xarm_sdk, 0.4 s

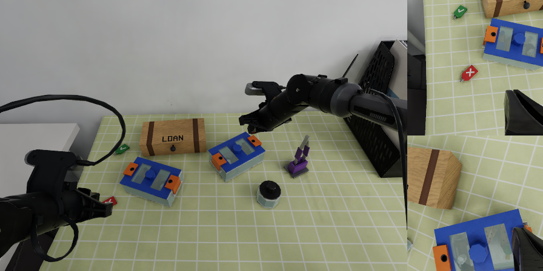R 463 -79 98, 36 34 -87, 28 -93 -25, 0. L 221 270 164, 57 -7 -82, -12 -99 0, 0. Camera 13 42 567, 67 2 -74, 0 -100 -3
right.set_servo_cartesian([462.7, -79.5, 97.5, -164.0, -25.2, 9.8])
right.set_gripper_position(0)
left.set_servo_cartesian([221.2, 269.8, 163.8, 179.7, -35.0, -6.9])
left.set_gripper_position(0)

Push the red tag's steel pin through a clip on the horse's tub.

right.set_servo_cartesian([456.0, -84.2, 108.6, -164.1, -25.6, 9.5])
left.set_servo_cartesian([224.0, 270.9, 160.2, 180.6, -33.6, -9.1])
left.set_gripper_position(116)
